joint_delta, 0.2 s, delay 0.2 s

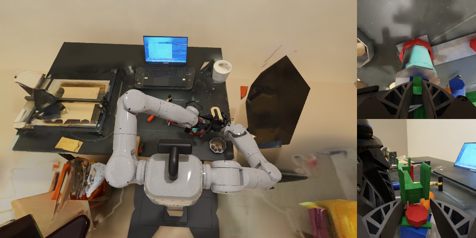R joints -79 -33 55 -88 49 -12 43, 445 -141 158, 44 88 -17, 89 -45 -1, 38. L joints -19 -88 34 -97 26 -14 -42, 413 -113 156, 35 -22 -91, 54 84 0, 18. Camera -198 -22 1261, 50 2 -86, 5 -100 1

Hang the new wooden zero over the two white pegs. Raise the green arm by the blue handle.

R480532512495520485513499 L472519485472474493485499
